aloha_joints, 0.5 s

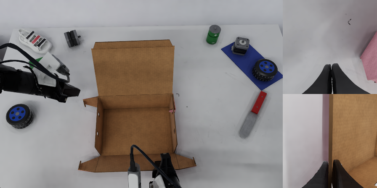R joints 88 100 -34 -78 46 58, 165 -32 42, 72 17 -68, 68 2 73, 2. L joints 11 112 -63 -60 57 90, 380 217 59, 23 -67 -71, -70 -62 36, 0. Camera 5 1 706, 49 2 -87, 1 -100 -2
[0.199, 1.949, -1.101, -1.041, 1.003, 1.572, 0.00, 1.544, 1.743, -0.596, -1.362, 0.800, 1.007, 0.03]

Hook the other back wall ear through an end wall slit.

[0.199, 1.949, -1.101, -1.041, 1.003, 1.572, 0.00, 1.390, 1.649, -0.660, -1.115, 0.640, 0.625, 0.00]
